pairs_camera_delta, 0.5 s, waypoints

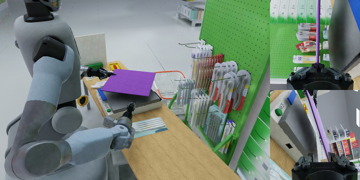R -11 75 1077, 20 -42 89, 31 -83 -46, 39. L -135 -101 1342, 97 12 -21, 1 84 54, 5. Camera 1229, 0 -84 -54

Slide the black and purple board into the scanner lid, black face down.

R: position x=-3 y=+2 z=-2 rotation rx=-10.8 ry=-19.7 rz=+33.6 grip=+1 | L: position x=-80 y=-44 z=+87 rotation rx=+0.0 ry=-14.3 rz=-8.2 grip=-5
